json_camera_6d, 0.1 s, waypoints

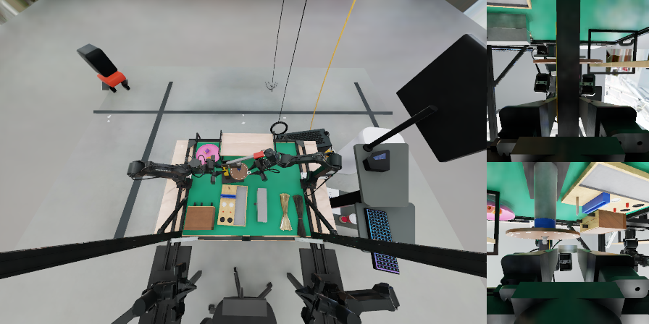R 45 67 906, -86 43 26, 31 87 -39, 25. L -122 48 892, 98 0 21, -9 -91 41, 25. Camera 1024, 0 -41 -91
{"right": {"position": [0.045, 0.067, 0.906], "rotation": [0.396, 0.255, 0.882, 0.312, 0.866, -0.391], "gripper": 0.025}, "left": {"position": [-0.122, 0.048, 0.892], "rotation": [-0.188, 0.419, 0.889, -0.088, -0.908, 0.409], "gripper": 0.025}}

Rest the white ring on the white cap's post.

{"right": {"position": [0.018, 0.047, 0.913], "rotation": [0.393, 0.214, 0.894, 0.385, 0.845, -0.371], "gripper": 0.014}, "left": {"position": [-0.122, 0.049, 0.892], "rotation": [-0.187, 0.418, 0.889, -0.089, -0.908, 0.408], "gripper": 0.012}}
